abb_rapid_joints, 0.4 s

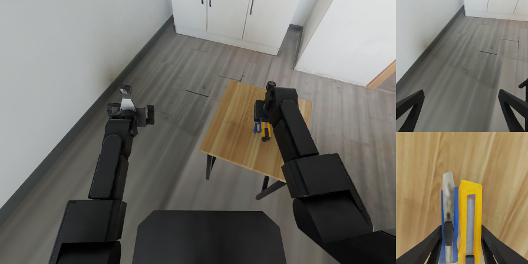R joints -21 5 10 -74 -7 -14 83, 587 -205 69, 19 -2 -98, -11 -99 0, 48. L joints 6 -8 0 86 1 0 -33, 612 265 121, 86 8 -51, 2 -99 -12, 99. Torso joints 160. Base. Camera 216 26 628, 50 2 -87, 1 -100 -2
T_ROB_R: MoveAbsJ [-20.8,4.9,9.6,-74.3,-7.2,-14.4,83.0], vmax, fine, tool0;
T_ROB_R: g_MoveTo 48.4;
T_ROB_L: MoveAbsJ [6.0,-7.6,0.2,86.5,0.9,0.4,-33.4], vmax, fine, tool0;
T_ROB_L: g_MoveTo 99.1;
Set_torso [160.0];
Set_base [0.0,0.0,0.0];

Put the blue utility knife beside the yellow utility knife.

T_ROB_R: MoveAbsJ [-22.4,7.9,6.6,-73.1,-8.2,-20.8,82.9], vmax, fine, tool0;
T_ROB_R: g_MoveTo 43.1;
T_ROB_L: g_MoveTo 99.0;
Set_base [-0.2,-0.1,0.0];
